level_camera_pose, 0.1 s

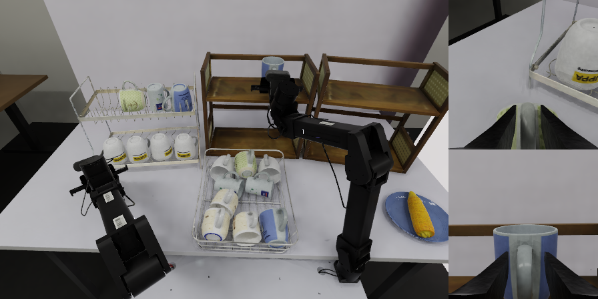R 179 351 829, 4 -27 96, 100 2 -4, 33. L -428 585 564, -56 41 72, 79 1 61, 26. Camera 704, 0 65 76, 100 0 0
R545588457504473596600502496033 L393646391444541572579501561026

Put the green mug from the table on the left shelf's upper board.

R545588457504473596600502496034 L393647391448552567579501561027
